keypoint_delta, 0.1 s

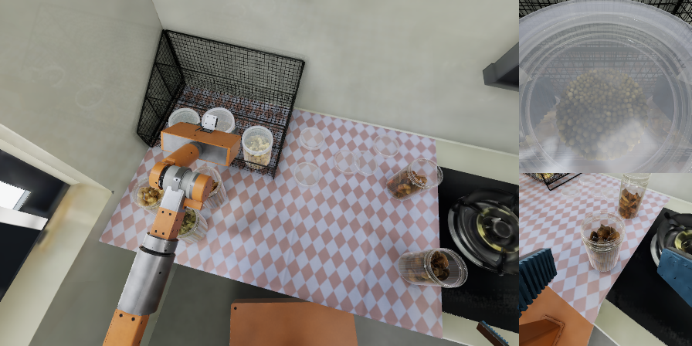R 473 514 -81, -27 63 73, 94 -1 35, 88. L -103 557 366, 20 64 74, 97 0 -26, 83. Camera 704, 1 92 39, 100 -1 0

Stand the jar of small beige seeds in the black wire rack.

R500500500 L501527498493500503503499499
